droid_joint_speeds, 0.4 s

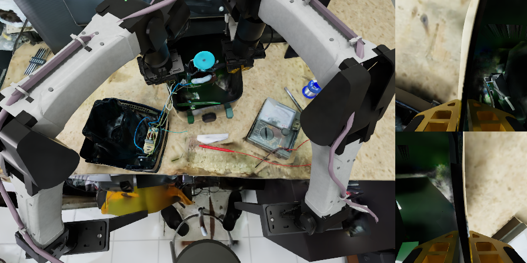R joints 20 129 123 -82 1 16, 420 -172 127, 4 0 -100, 6 -100 0, 5. L joints -38 132 129 -75 -5 -48, 399 28 134, 22 -5 -97, 17 -98 9, 4. Camera 75 -26 611, 32 -4 -95, -8 -100 1

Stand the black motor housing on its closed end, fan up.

[-0.01, 0.17, 0.20, -0.12, -0.02, -0.01, 1.00, 0.04, 0.14, 0.14, -0.08, 0.07, 0.02, 1.00]
